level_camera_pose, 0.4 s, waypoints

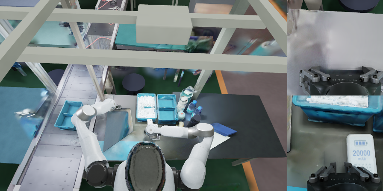R 61 1322 492, -2 95 30, 100 0 9, 19. L -272 1358 761, 1 91 41, 100 -1 0, 101. Camera 1361, 1 83 56, 100 -1 0
R515830373498595530600500509019 L432840440501591541600499500101

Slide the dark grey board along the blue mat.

R523825375497595531600500509088 L432839432501591541600499500102
